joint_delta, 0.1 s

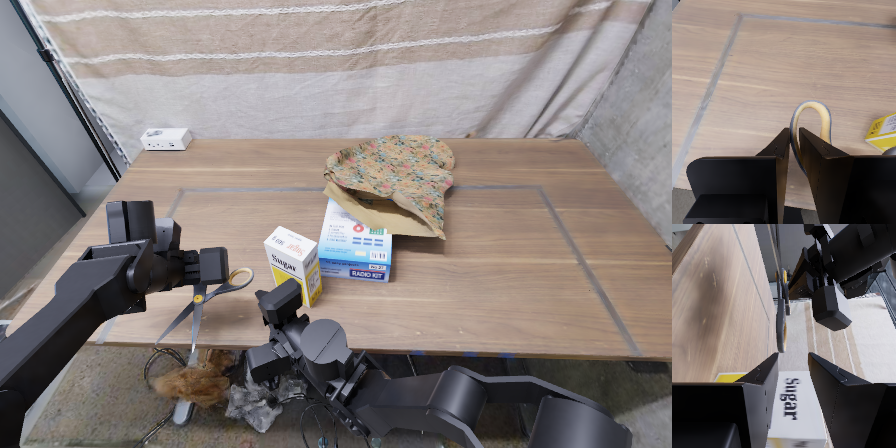R joints 55 113 47 61 10 -85, 320 156 138, 70 71 -7, 11 -1 99, 26. L joints 10 85 59 -24 2 2, 392 312 134, 64 8 -76, 13 -99 0, 7. Camera 28 9 644, 68 4 -73, 2 -100 -3

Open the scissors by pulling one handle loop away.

R475370431412534608501 L518604542561504506493
